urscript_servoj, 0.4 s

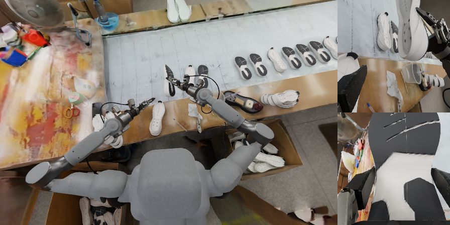R joints 0 38 -40 98 140 -10 20, 644 -41 193, 63 66 -41, 2 -54 -84, 72. L joints 11 -13 37 -126 -143 3 -11, 484 82 213, 62 -70 -36, -5 -49 87, 90. Camera 44 -2 1119, 37 -2 -93, -6 -100 0
servoj([-0.0029, 0.6582, -0.6941, 1.7131, 2.4479, -0.1726, 0.3407]) # right
rq_move(71) # right
servoj([0.1936, -0.2274, 0.6413, -2.2031, -2.4881, 0.0524, -0.2002]) # left
rq_move(25) # left

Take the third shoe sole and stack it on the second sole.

servoj([-0.2226, 0.6199, -0.5563, 1.8390, 2.6067, -0.0591, 0.0814]) # right
rq_move(123) # right
servoj([0.3081, -0.2715, 0.5914, -2.0683, -2.6854, 0.0500, 0.1060]) # left
